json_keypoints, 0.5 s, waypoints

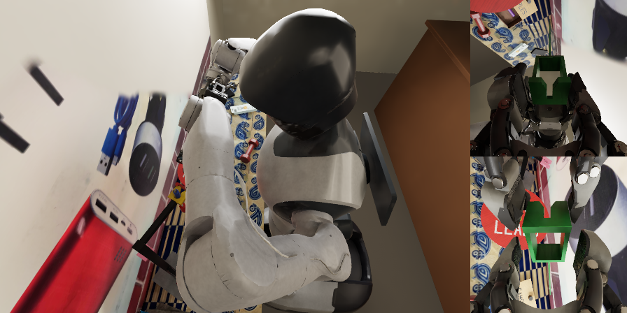R 342 -153 471, 34 77 -54, 90 -11 41, 66. L 341 -117 480, 29 -55 -78, 91 -10 41, 48. Camera 168 380 1055, 5 -57 -82, -100 -9 0
{"right": {"points": [301.1, -244.8, 535.5, 303.3, -147.7, 452.9, 381.2, -157.4, 488.6]}, "left": {"points": [306.0, -51.4, 573.8, 372.0, -120.9, 494.0, 310.5, -114.0, 466.0]}}

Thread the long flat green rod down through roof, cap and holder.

{"right": {"points": [301.7, -240.8, 531.2, 303.7, -143.3, 449.0, 381.8, -153.2, 484.6]}, "left": {"points": [305.9, -51.4, 573.7, 352.1, -118.7, 485.0, 330.2, -116.2, 475.0]}}
